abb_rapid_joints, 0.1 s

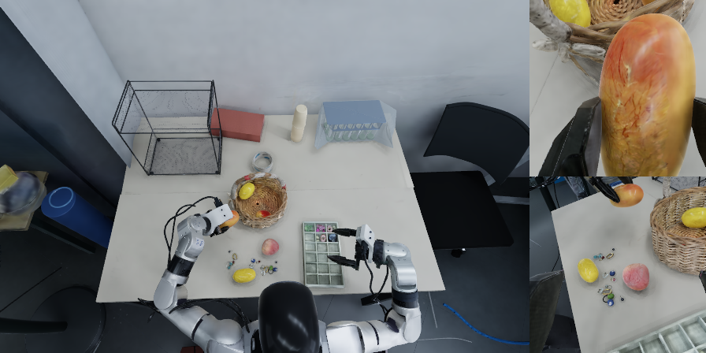R joints -16 -67 -31 -13 60 55 73, 240 -162 238, 30 92 -26, 90 -36 -25, 82. L joints -65 67 -33 3 -21 45 -62, 360 164 145, 41 -45 -79, -88 -43 -22, 46. Camera 23 56 1056, 48 -3 -88, -4 -100 1
T_ROB_R: MoveAbsJ [-15.9,-67.2,-31.1,-12.6,59.7,54.9,73.3], vmax, fine, tool0;
T_ROB_R: g_MoveTo 81.6;
T_ROB_L: MoveAbsJ [-65.4,67.1,-32.8,3.4,-21.4,45.4,-61.7], vmax, fine, tool0;
T_ROB_L: g_MoveTo 46.4;

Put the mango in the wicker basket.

T_ROB_L: MoveAbsJ [-68.0,60.8,-26.2,-2.1,-26.4,64.1,-50.0], vmax, fine, tool0;
T_ROB_L: g_MoveTo 34.0;
